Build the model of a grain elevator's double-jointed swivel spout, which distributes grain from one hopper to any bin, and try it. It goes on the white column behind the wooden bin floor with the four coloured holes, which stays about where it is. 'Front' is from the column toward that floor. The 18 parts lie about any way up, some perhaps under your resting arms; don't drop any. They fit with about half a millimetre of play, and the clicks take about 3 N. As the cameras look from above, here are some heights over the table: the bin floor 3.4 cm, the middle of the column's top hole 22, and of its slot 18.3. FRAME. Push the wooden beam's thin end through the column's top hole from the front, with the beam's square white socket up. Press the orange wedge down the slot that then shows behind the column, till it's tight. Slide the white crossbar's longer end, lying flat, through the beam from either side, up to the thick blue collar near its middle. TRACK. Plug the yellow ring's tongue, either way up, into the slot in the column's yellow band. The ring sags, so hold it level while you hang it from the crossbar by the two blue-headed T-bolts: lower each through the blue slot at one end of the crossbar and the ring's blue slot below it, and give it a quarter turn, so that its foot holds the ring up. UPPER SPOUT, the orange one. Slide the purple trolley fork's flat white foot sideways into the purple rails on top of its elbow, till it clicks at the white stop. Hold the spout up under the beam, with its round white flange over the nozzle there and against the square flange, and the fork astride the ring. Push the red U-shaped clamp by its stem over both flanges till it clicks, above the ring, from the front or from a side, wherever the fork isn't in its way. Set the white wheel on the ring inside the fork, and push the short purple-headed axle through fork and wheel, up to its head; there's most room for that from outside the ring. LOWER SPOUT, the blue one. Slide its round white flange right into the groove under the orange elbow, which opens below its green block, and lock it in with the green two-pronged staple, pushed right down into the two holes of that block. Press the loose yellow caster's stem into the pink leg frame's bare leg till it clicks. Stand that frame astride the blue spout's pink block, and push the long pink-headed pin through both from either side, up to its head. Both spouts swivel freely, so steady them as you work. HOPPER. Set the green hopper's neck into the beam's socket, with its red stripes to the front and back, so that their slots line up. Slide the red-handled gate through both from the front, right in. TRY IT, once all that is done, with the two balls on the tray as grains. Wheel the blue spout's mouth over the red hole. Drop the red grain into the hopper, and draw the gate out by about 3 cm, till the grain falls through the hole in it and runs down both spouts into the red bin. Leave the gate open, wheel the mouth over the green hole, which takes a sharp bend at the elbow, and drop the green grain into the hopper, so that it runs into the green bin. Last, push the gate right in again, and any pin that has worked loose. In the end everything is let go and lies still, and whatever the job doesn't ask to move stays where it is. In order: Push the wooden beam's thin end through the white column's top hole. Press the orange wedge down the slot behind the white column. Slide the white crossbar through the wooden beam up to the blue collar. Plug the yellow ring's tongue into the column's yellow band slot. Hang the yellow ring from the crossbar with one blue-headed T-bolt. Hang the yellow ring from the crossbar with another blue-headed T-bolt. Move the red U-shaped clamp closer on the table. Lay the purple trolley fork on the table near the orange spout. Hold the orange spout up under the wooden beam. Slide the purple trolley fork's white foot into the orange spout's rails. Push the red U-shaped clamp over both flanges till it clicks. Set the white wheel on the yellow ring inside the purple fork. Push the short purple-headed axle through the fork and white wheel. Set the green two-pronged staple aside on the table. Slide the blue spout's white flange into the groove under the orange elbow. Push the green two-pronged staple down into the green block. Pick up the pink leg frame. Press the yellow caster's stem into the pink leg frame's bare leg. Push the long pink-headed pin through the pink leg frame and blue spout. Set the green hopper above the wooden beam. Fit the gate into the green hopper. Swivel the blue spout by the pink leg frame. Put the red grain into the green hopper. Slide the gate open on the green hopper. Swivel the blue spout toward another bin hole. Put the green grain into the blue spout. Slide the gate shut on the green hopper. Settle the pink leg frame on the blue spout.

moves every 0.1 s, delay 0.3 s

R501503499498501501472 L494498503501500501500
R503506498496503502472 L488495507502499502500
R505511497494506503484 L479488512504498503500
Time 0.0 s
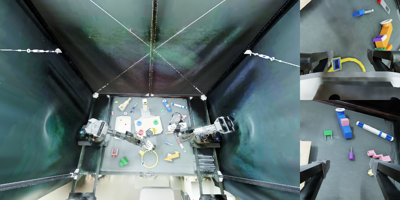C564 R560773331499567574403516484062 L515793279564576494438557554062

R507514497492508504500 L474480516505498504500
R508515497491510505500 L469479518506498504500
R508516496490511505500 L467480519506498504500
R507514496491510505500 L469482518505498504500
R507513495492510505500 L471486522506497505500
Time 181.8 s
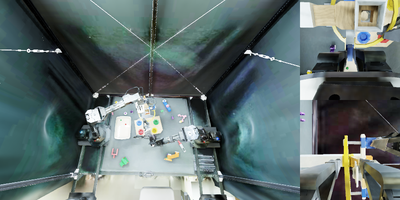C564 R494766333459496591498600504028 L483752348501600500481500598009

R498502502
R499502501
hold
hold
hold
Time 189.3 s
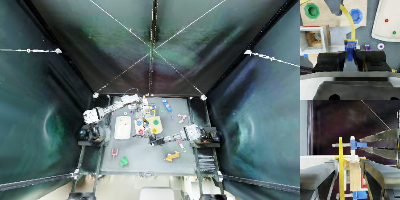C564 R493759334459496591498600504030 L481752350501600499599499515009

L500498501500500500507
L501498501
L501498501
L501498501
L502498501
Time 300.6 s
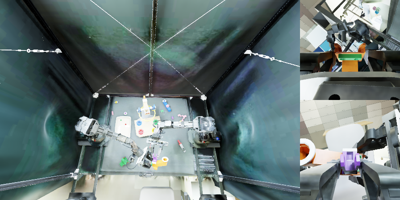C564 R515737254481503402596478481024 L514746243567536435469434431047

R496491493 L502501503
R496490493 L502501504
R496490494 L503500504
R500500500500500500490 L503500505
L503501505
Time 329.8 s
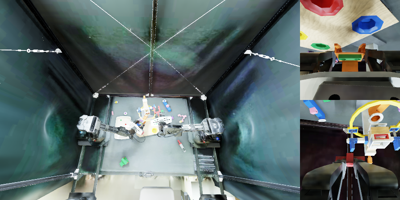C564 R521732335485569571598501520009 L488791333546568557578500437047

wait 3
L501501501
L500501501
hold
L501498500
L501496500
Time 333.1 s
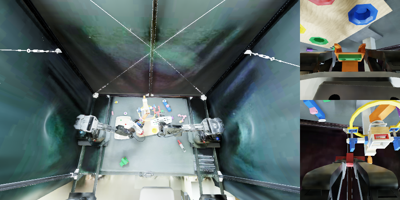C564 R521732334485569571598501520009 L487785334544569558578503438047

L503492498
L503495498
L502496499
L502496499
L502496499
L502497499
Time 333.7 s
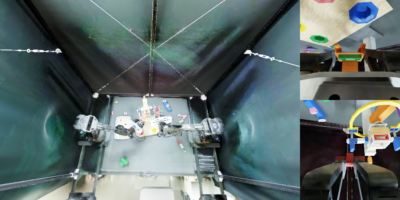C564 R521732334485569571598501520009 L487784334545569558578502438047

L502497499
L501497500
L501498500
hold
L498503502
L499503501
L499503501
L499502501
L499502502
L499502501
L499503501
L499502501
L499502501
L499502501
L499502501
hold
L499502501
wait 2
L499500500
L498499500
L498498499
L498497498
L498497498
L498496497
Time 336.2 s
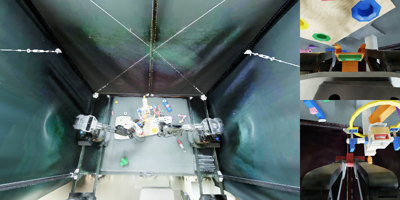C564 R521732334485569571598501520009 L488783334546568557578501437047

L498496498
L499495498
L500495498
L500495498
L500496498
L500497498
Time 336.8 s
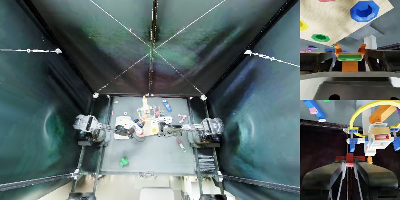C564 R521732334485569571598501520009 L487783334545568558578502437047

L500497499
hold
hold
hold
hold
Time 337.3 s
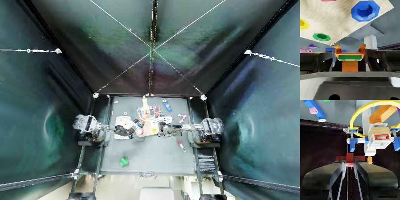C564 R521732334485569571598501520009 L487782333546568557578501437047

L500500500
L500498500
hold
L501498500
L501498500
L502497500
L502497500
hold
L502498500
L502497500
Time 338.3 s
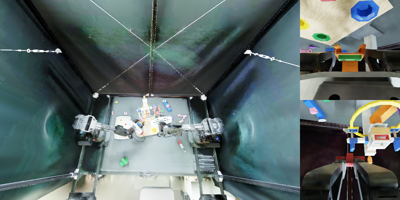C564 R521732334485569571598501520009 L487782333545568557578501437047

L502498500
L501498500
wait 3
R496500496
R492501492
R484506485
R479511481501499500492
R476519478
R475524478
R480519483
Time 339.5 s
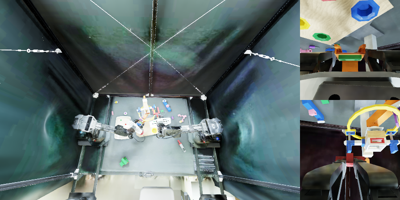C564 R518734331485569571598500521009 L487781333545568557578501437047

R482522484
R481525484
R484521486
R487523489
R490524492
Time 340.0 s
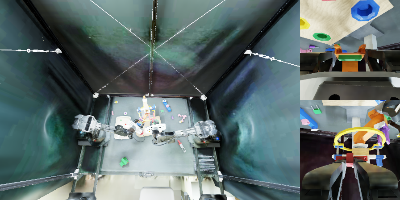C564 R511744323485569571598500521009 L487781333545568557578501437047

R493519495
R497519498
R498520499
R499518500
R499513505
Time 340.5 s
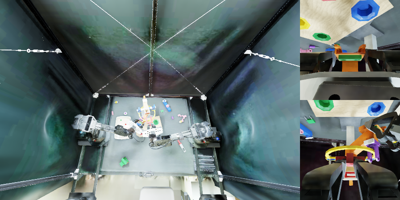C564 R506753319484569571598501521009 L487781333545568557578501437047

R499511508
R499510508
R499507511
R500505512
R500505512
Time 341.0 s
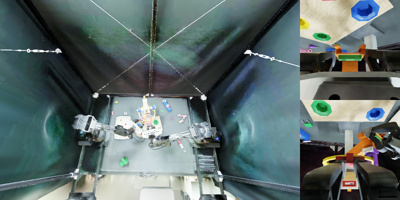C564 R505758319483569571597501522009 L487781333545568557578501437047

R500504511
R500504511
R500504510
R501504508
R501503506
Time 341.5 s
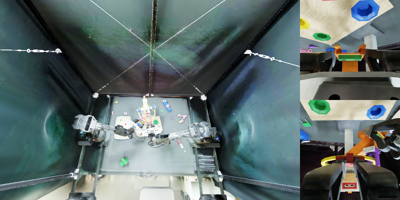C564 R504758322483569571598502522009 L487781333545568557578501437047

R501503504
R501503504
R501503504
R501503504
R501502503
R501502502
hold
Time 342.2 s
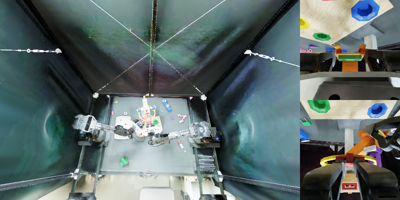C564 R504759324483569571598502521009 L487781333545568557578501437047

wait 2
R501501500500501499492
R500500502
R500501504
R499500505
R499499505
R499499505
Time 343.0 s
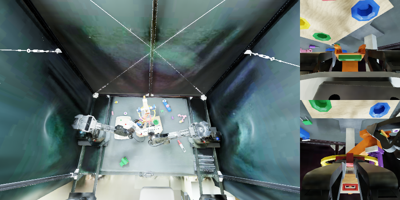C564 R505759324484568571598500521009 L487781333545568557578501437047

R498500504
R498500504
R498499504
R498499504
R498499504
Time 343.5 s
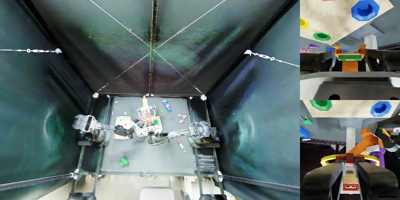C564 R505759326485568572598500521009 L487781333545568557578501437047

R498500504
R498499504
R498499505
R499499505
R498500506
